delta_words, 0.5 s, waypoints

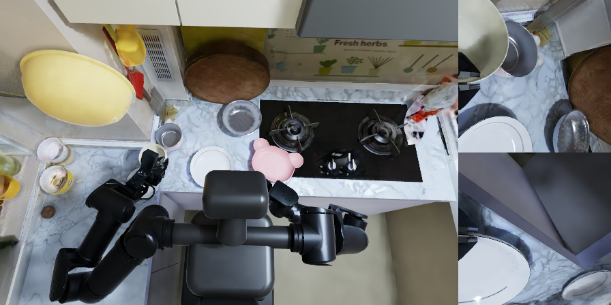R -25 1144 245, -70 66 27, -39 -67 63, 5. L -262 1022 314, 28 67 69, 90 8 -44, 8. Camera 1172, 0 95 33, 100 0 0

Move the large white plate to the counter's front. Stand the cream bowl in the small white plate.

R right 0 tipaway 0 close 5 L left 79 down 90 near 87 tipnear 3 cw 12 tipleft 3 close 8
